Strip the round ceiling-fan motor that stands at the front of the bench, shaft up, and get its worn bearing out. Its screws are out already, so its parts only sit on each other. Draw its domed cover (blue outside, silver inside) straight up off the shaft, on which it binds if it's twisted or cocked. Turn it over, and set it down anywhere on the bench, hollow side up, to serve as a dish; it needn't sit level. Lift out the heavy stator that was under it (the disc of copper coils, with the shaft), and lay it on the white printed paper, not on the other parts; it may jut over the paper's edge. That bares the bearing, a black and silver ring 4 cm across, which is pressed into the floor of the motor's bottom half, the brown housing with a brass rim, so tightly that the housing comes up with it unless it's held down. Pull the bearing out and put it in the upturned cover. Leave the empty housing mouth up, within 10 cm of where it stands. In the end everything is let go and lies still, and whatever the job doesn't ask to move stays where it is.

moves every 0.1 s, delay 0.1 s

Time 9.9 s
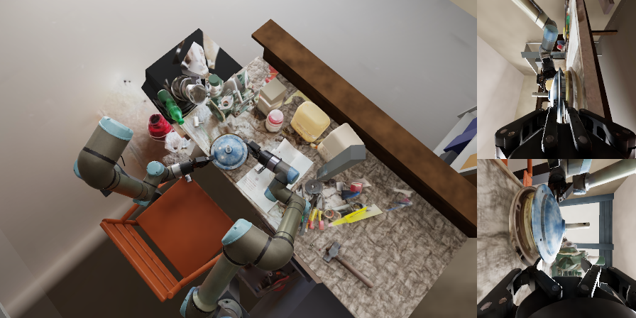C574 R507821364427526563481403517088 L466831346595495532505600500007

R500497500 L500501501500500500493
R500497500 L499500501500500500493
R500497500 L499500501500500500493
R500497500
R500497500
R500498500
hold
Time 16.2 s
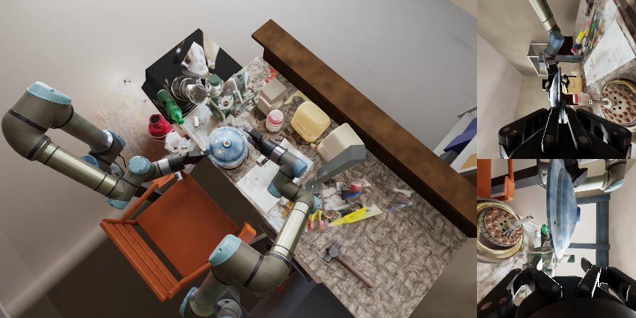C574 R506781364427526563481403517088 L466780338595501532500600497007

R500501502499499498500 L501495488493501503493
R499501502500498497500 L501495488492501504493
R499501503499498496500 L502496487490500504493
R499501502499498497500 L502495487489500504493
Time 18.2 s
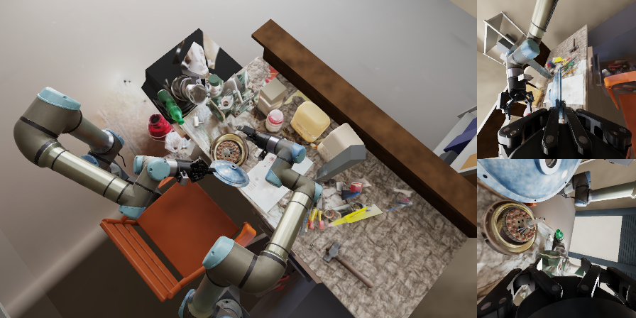C574 R502783365428550549452414517088 L472778315582557500458561432007

R495503498498497495500 L506505491487501511493
R494504497498495493500 L509506489483501515493
R494505497498495493500 L508508490483500516493
R495505497498495493500 L508508492484498516493
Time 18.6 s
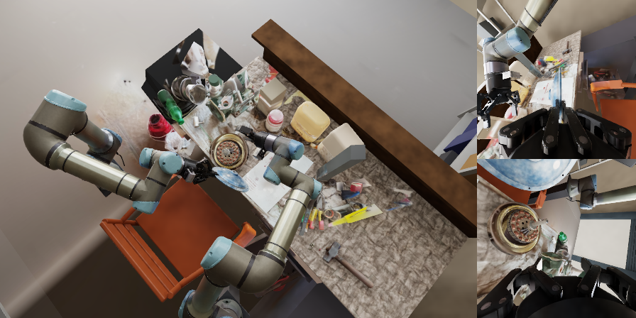C574 R500784364430556544445418517088 L475780311572568488449541424007

R494505498498496493500 L508508492484496515493
R494506498498496493500 L508508493484492514493
R495506498498495493500 L508508494484490513493
R495506497498495493500 L508508495485486511493
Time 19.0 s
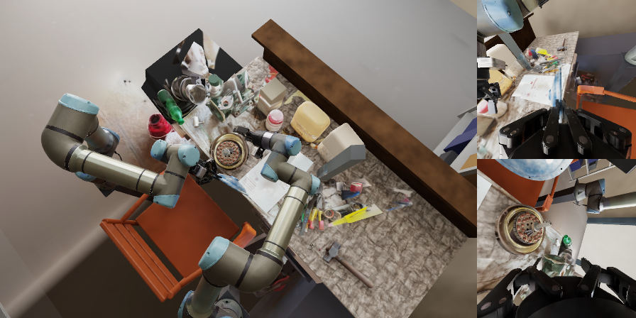C574 R498785364433563540438423515088 L478783308560577479451515414007

R495507497498495493500 L508508495486485509493
R494508497498496493500 L507509496487483506493
R495506498498495492500 L508508496487483505493
R495507497498495493500 L508508497487481503493
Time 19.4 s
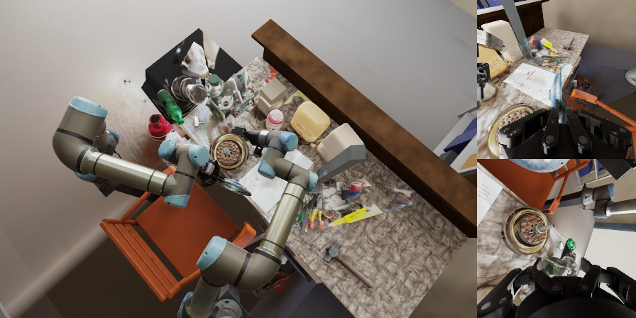C574 R497786363437569535430430513088 L481786307558578477469495405007

R495507497498495493500 L508509496487481502493
R495508497498495493500 L508509496487481500493
R495508497498495493500 L508509497488481500493
R495507497498495493500 L508508498488481499493
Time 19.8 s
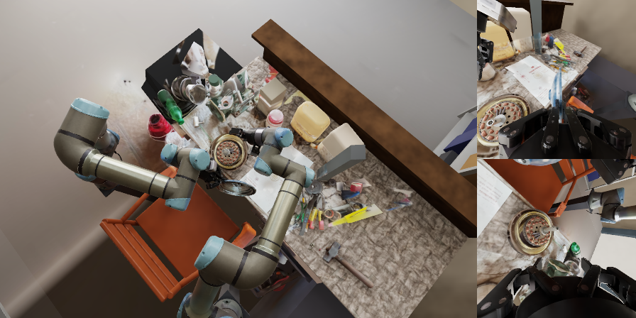C574 R495788362442576530423437510088 L484789305562576479492479402007

R495507497498496493500 L507508498488481498493
R495507497497496492500 L507508498488481497493
R496508497497496493500 L507507498488481496493
R496508497498495493500 L507508499488481495493
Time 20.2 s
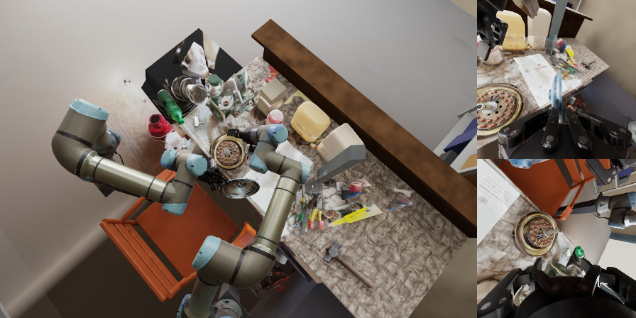C574 R494789361448581525417444508088 L487792305569571484515465408007

R496508497498495493500 L507509499488482494493
R495507497498495493500 L507509499488482494493
R495507497497495493500 L507508499488482494493
R496508497498495493500 L507508499488482493493
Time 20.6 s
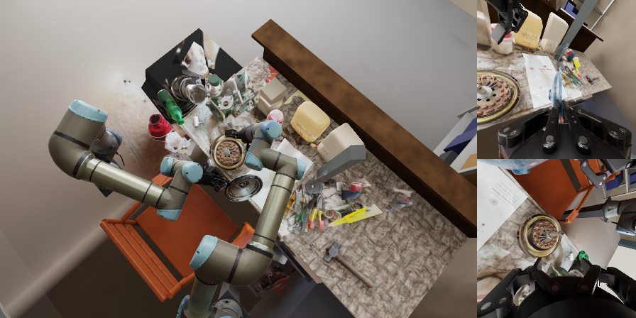C574 R492790360453586520412452504088 L489796304577563491532449420007

R496508497498495493500 L507509500488482492493
R496508497498495493500 L507510500488483491493
R496507497498495493500 L507511500488483490493
R496508497498496493500 L507512500488484489493
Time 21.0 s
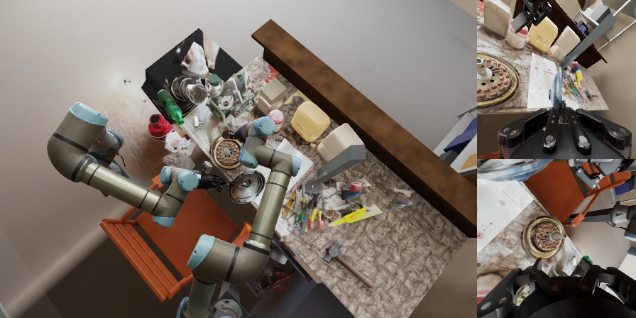C574 R491792359460590516408460499088 L492799304584554499541434437007

R496508497498496493500 L507513500488484489493
R496508497497495492500 L507514500488485489493
R497508497497495492500 L507514500489486488493
R498506498498497495500 L504510500493491492493
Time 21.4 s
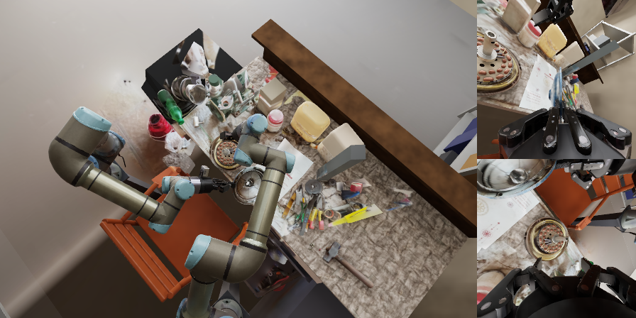C574 R490794358469594511405469495088 L495803304591542509541420457007

R497506498499497496500 L504510500493492492493
R497506498499496495500 L505512500491491490493
R497506498499497496500 L505511500492492491493
R498506498498497496500 L504511501493493491493
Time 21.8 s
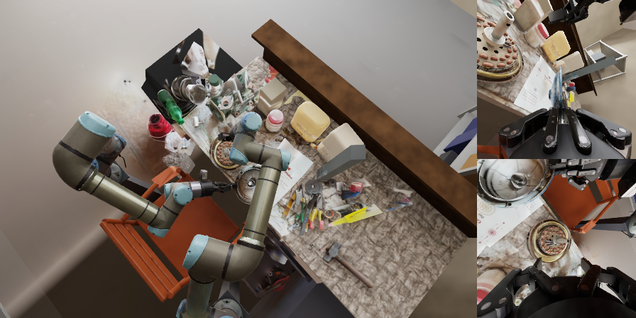C574 R489795357474596510404474492088 L497807304594532516535411470007

R498507498498497495500 L505512501492493490493
R498507498498497495500 L504512500492494490493
R497507498498497495500 L504512500492495489493
R498507498498497495500 L504513500492495488493
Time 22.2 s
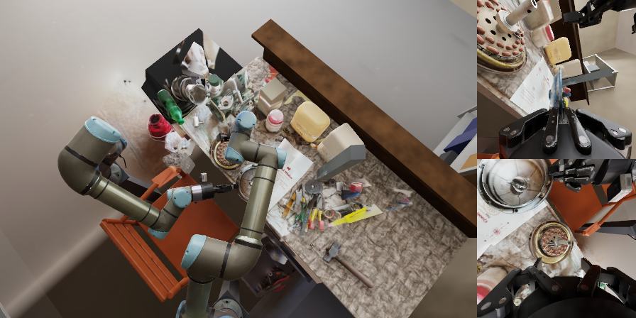C574 R489796357478597507403479490088 L499810304596522519526406480007

R497507498498496495500 L503514500492495489493
R498507498499497496500 L503513500493496491493
R498507498498497496500 L503513500494498491493
R498507498498497495500 L503514500495498491493
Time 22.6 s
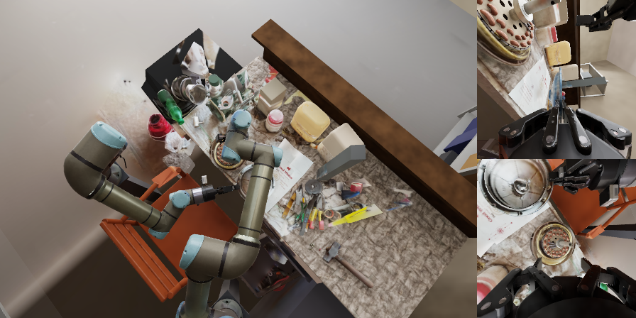C574 R488797356484599505402485486088 L500815304597511523513401491007

R498505498498496495500 L503514499495499492493
R497507498499496495500 L503515499496499493493
R498507498499497496500 L503515499496500494493
R498507498498497495500 L502515500497500495493
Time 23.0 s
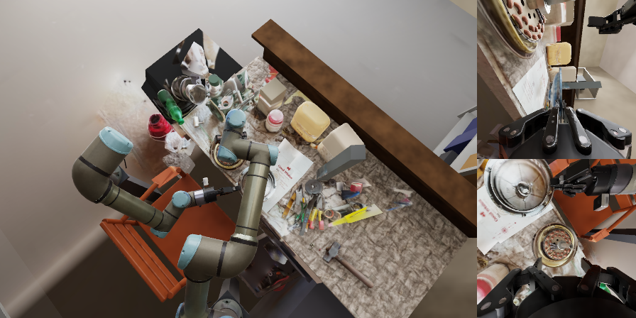C574 R488798356490599503402490482088 L501820303597503524503400497007

R498506497498496494500 L502514499497500496493
R498506498498497495500 L501511501498500497493
R498507498499497496500 L501510500
R499505499499498497500 L501510500
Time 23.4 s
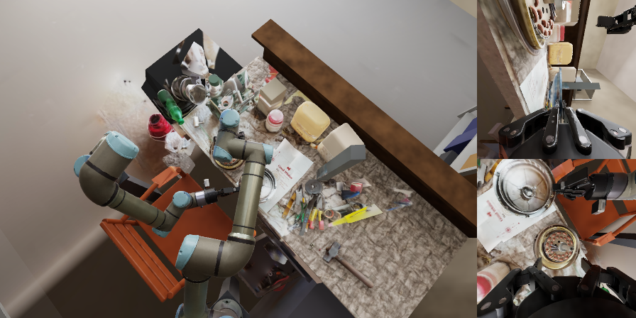C574 R487799355495600502402496479088 L502824303597499523499400500007

R498507498499497497500 L502511500
R498506498499498497500 L502509500
R498507498499498498500 L502509500
R498506498 L501509500
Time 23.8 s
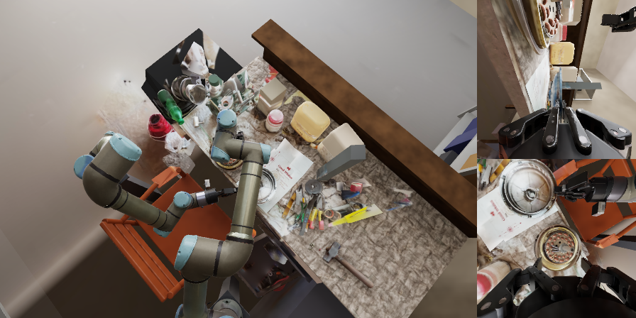C574 R487801355499600501403499477088 L503827303597500523499400500007

R498505498 L501508499
R498505498 L501507499
R498503498 L501507499
R499503499 L500506499
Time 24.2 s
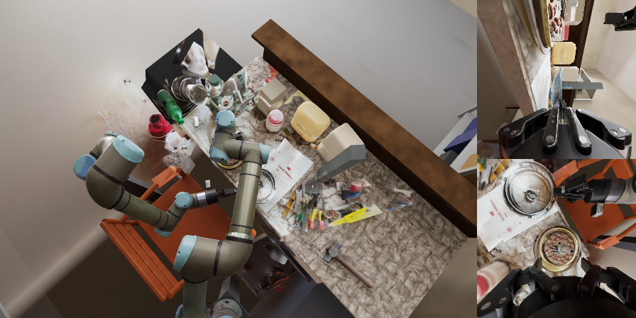C574 R486802354499600500403499476088 L503830302597500524499400500007

R499502499 L500506499
R499502499 L500505499
R499502499 L500505500
R499501499 L500504500
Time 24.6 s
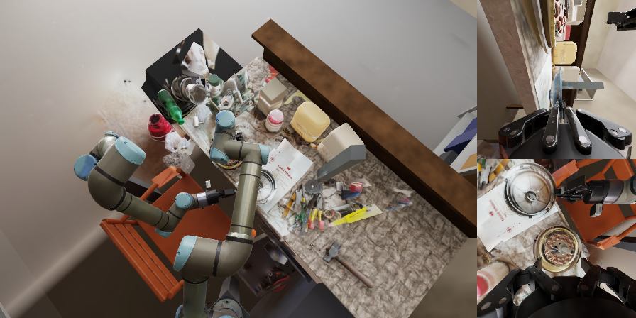C574 R486803354499600500403499476088 L503831302597500524499400500007

L501504500
L501504499
L501503499
L500503500
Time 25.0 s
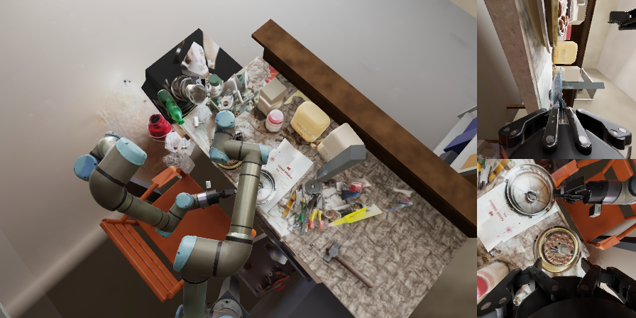C574 R486803354499600500403499476088 L503833302597500524499400500007

L500503500
L500503500
L500503499
L500503499
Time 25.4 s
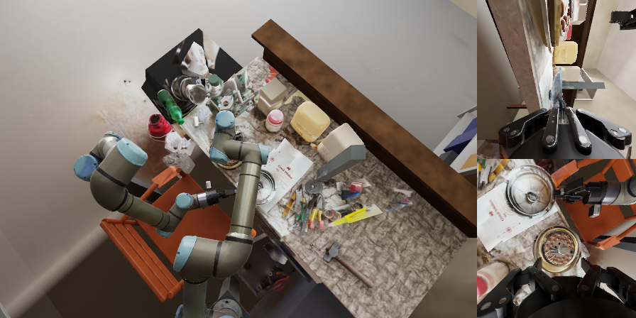C574 R486803354499600500403499476088 L503833302597500524499400500007

L500503499
L500504500
L500503500
L500503499
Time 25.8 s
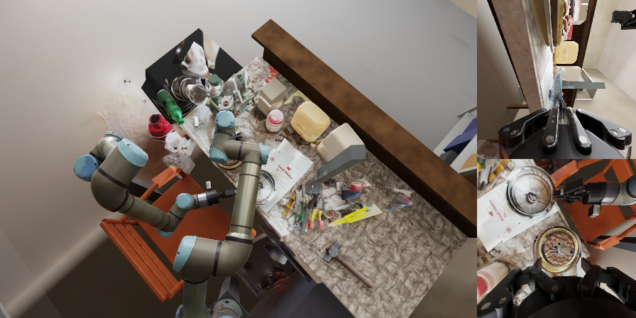C574 R486803354499600500403499476088 L503834302597500524499400500007

L500502499
L500502499
hold
hold
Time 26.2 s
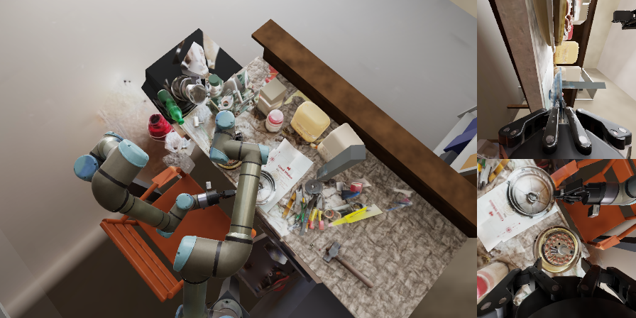C574 R486803354499600500403499476088 L503835302597500524499400500007

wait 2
R497501497502500497469 L500501500500500501538
R493501494505500494469 L500501500500500501538
R491502492508500492470 L500501500500500500538
R492502493510500491486 L500500500500500500527
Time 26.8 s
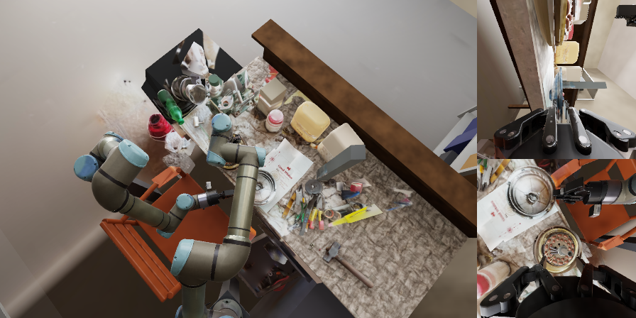C574 R484803352505600505403506476057 L503835301597500524500400500030

R493504493510500491500 L500500501500500500515
R492503493511501491500
R494507494508501494486
R494509495505500496486
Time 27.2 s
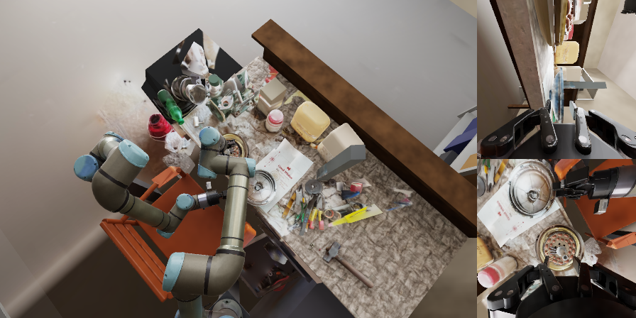C574 R481805349516597518404520478056 L503835301597500524500400500045

R497512498502500498475
R498512499501500499488
R501513501500500500489
R502514502
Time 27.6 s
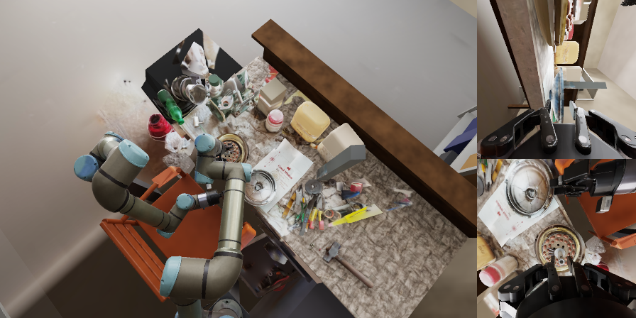C574 R481808349518597519405522478031 L503835302597500524500400500045

R502514503 L497498499
R503512502 L494496498
R502510502 L490494497
R502509501 L489492496
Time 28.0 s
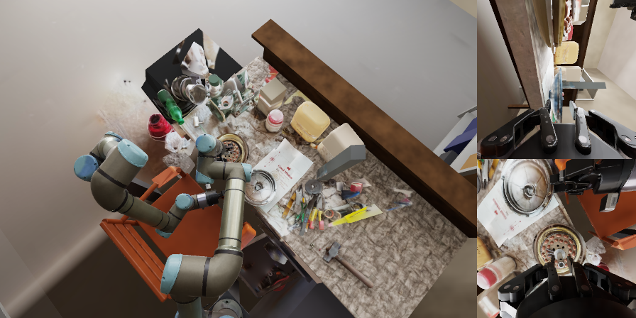C574 R481812349518597519405522478031 L502834301597500524500400500045

R501507501500500500470 L488491496
R501505501500500500470 L489490496
R501504501500500500471 L489490497505500502540
R501503501500501500486 L489489498509500504540
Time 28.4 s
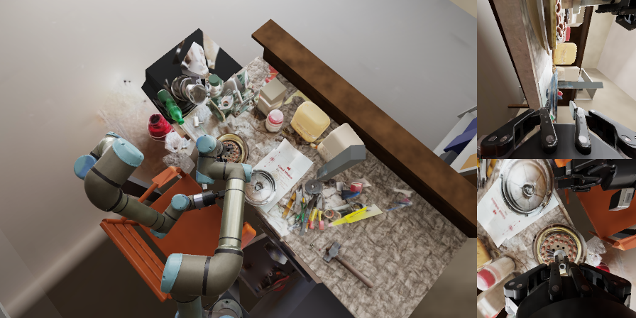C574 R481813349518597519405522478015 L497831300597500524501400499045

R501503501500501500485 L489488498516500507540
R501503501500501500485 L490488499519500508531
R503501502497500502490 L491488499521501509518
R505499504495500504490 L491488500521501510506
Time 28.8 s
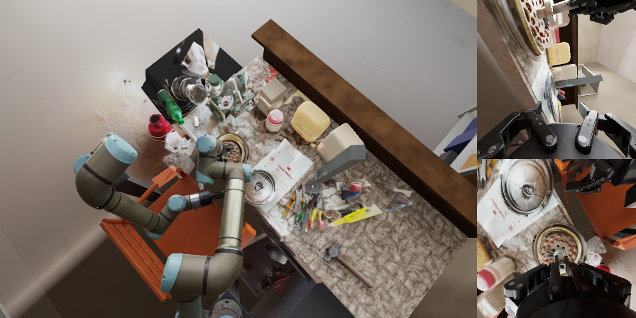C574 R481813350517597519405521478015 L494827300597504524510403477087

R508494507491500508490 L491486501520502510500
R510490509490500510490 L491485502521502510500
R511483510489500510490 L490479505520502509500
R510479510491500509490 L488476507521502509500
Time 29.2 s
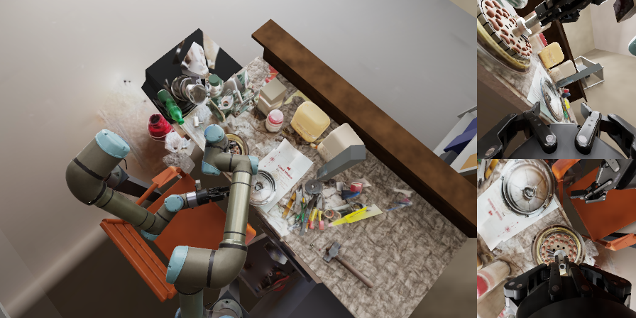C574 R484810352506600506403508476015 L490821301597510524520414452087

R507473508494500506490 L487471512521502509500
R505470506496500504490 L487471514521503510500
R503471503 L489474515518503509500
R503475502 L491478514516503507500
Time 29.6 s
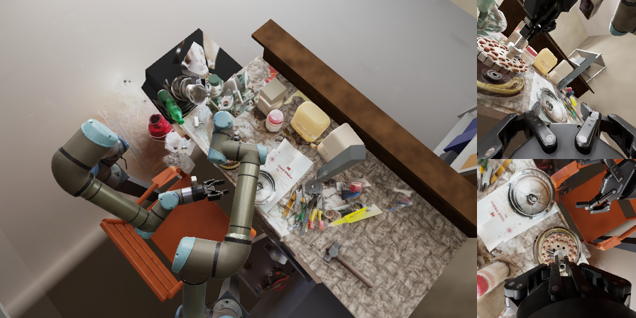C574 R486799354501600499403500476015 L486811306596515524527432432087

R502486501 L495488508509502504500
R502493501 L498495503504501502500
R501498502
R501499502
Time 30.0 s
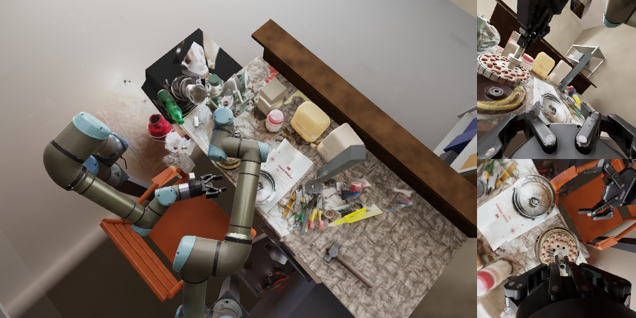C574 R486796353501600499403500476015 L485808308596517523529439426087

R501499502
R501499501
hold
hold
R501499501
R501499501
R501499501
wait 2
R522503502
R577513502
R645526497
R616523495
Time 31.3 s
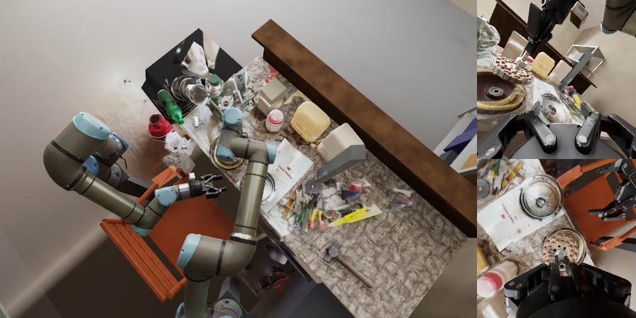C574 R509800354500600500403500476016 L485808308596517523528439426087

R626526483
R622526474
R608523475
R563514482500500500484
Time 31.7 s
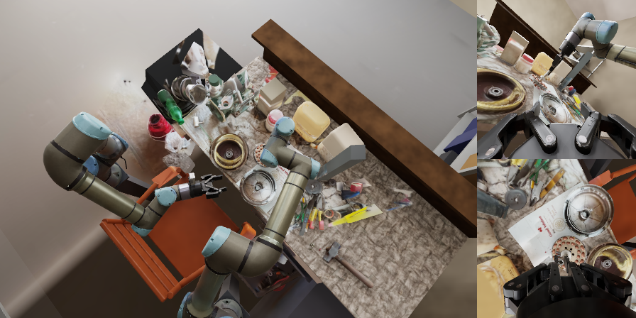C574 R555808346501600501403501476012 L485808308596517523528439426087

R519508493499500501489
R515507494499500501495
R499505499
R499505499
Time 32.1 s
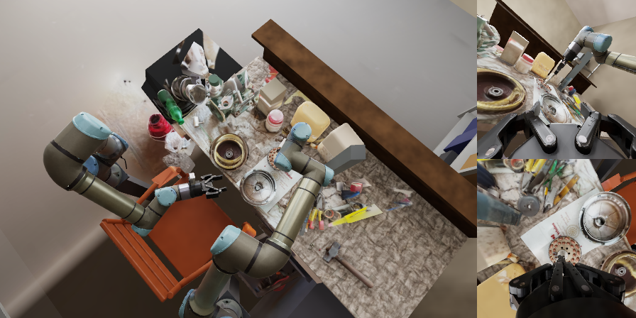C574 R560809344500600501403500476001 L485808308596517523528439426087

R499505499
R499505499
R499505499
R499505499
R499504499
R499500499
R499496499
R499494499499500500540
R499494500500500500540
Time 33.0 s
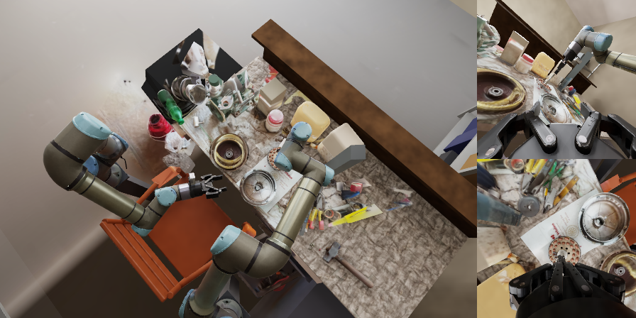C574 R560807344500600500403500476002 L485808308596517523528439426087

R499495500500500500540
R499496500500500500536
R499496500500500500523
R499498499500500500511
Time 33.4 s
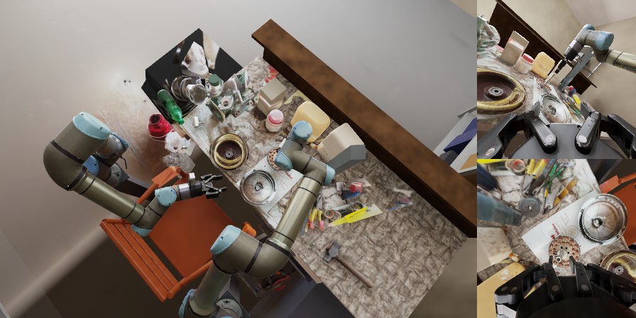C574 R560806344500600500403500476051 L485808308596517523528439426087

hold
hold
hold
hold
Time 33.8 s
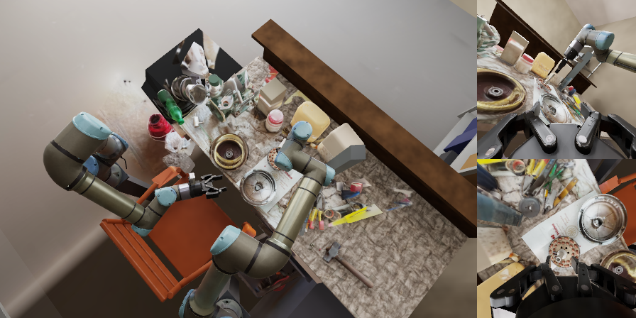C574 R560806344500600500403500476051 L485808308596517523528439426087

R501505501500500505495
R502510502501500509495
R503515502503500515480
R501517501503500517485
R501511501502500512486
